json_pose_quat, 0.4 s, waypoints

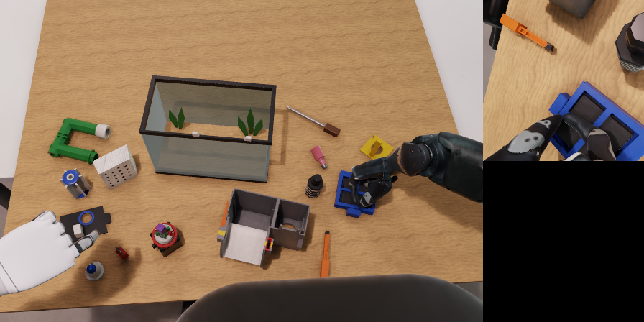R 430 -216 34, -50 15 -85, 84 33 -43, 1, tips 11 102 171, 12 129 179, -3 97 122, -22 100 124, -41 101 123. L 322 271 217, 53 -13 -84, 31 -89 33, 46, tips -10 90 176, -11 151 186, 4 98 123, 23 100 124, 41 103 123. Camera 109 34 886, 45 -2 -89, -5 -100 0
{"right": {"position": [0.430, -0.216, 0.034], "rotation": [0.255, -0.572, -0.774, 0.092], "gripper": 0.001, "thumb": [0.011, 0.102, 0.171], "index": [0.012, 0.129, 0.179], "middle": [-0.003, 0.097, 0.122], "ring": [-0.022, 0.100, 0.124], "little": [-0.041, 0.101, 0.123]}, "left": {"position": [0.322, 0.271, 0.217], "rotation": [0.123, 0.939, 0.197, 0.255], "gripper": 0.046, "thumb": [-0.010, 0.090, 0.176], "index": [-0.011, 0.151, 0.186], "middle": [0.004, 0.098, 0.123], "ring": [0.023, 0.100, 0.124], "little": [0.041, 0.103, 0.123]}}

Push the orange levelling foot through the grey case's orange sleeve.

{"right": {"position": [0.425, -0.221, 0.074], "rotation": [0.249, -0.571, -0.776, 0.096], "gripper": 0.017, "thumb": [0.011, 0.101, 0.171], "index": [0.012, 0.131, 0.180]}, "left": {"position": [0.339, 0.210, 0.207], "rotation": [0.116, 0.946, 0.138, 0.269], "gripper": 0.038, "thumb": [-0.010, 0.091, 0.176], "index": [-0.011, 0.149, 0.186]}}
